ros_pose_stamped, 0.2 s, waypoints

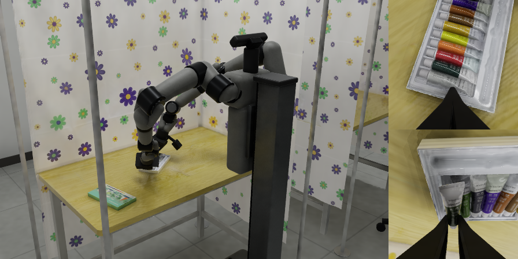R 463 146 34, 29 21 -93, -56 83 1, 11. L 346 260 25, 51 -40 -76, -62 -78 -2, 0. Camera -1088 1146 823, 73 -59 -34, -63 -78 0
right_pose: {position: {x: 0.4631, y: 0.1463, z: 0.0338}, orientation: {x: -0.286, y: 0.941, z: 0.058, w: 0.173}}
right_gripper: {position: 0.0107}
left_pose: {position: {x: 0.3462, y: 0.2599, z: 0.0247}, orientation: {x: 0.885, y: -0.312, z: 0.329, w: 0.107}}
left_gripper: {position: 0.0000}

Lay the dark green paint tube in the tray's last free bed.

right_pose: {position: {x: 0.4636, y: 0.1468, z: 0.0342}, orientation: {x: -0.288, y: 0.940, z: 0.056, w: 0.174}}
right_gripper: {position: 0.0000}
left_pose: {position: {x: 0.3421, y: 0.2598, z: 0.0211}, orientation: {x: 0.889, y: -0.309, z: 0.320, w: 0.108}}
